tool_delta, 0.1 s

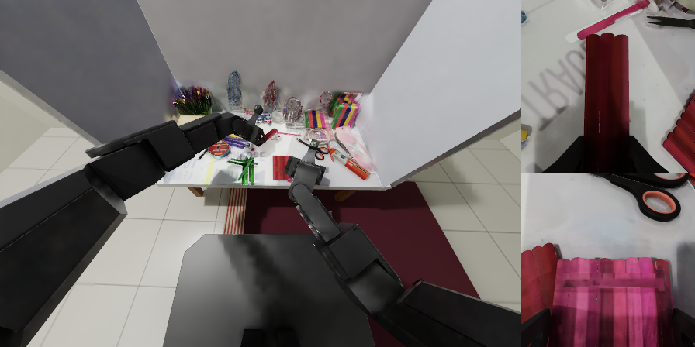R 172 488 309, 26 76 59, 92 -1 -38, 84. L 7 477 458, 63 74 25, 63 -29 -72, 31. Base. Camera 528, 0 86 51, 100 0 0

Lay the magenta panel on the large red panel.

R508473499510503488495 L507507492492508488495 B500500500
